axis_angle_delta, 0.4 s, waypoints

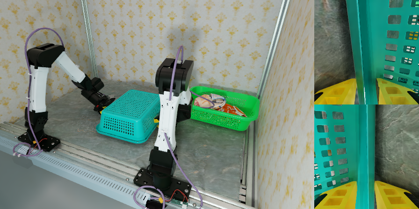R 316 -154 24, 15 79 -60, -1 -60 -80, 22. L 309 119 26, 2 -83 -55, 3 -55 83, 24. Camera -447 -476 596, 80 34 -49, 39 -92 0

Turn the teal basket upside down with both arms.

right position: -0.7 -2.0 2.0; rotation: -1.00 0.06 -0.03 8.0; gripper: 4.1
left position: 0.2 2.9 1.9; rotation: 0.96 -0.20 0.19 11.5; gripper: 4.1
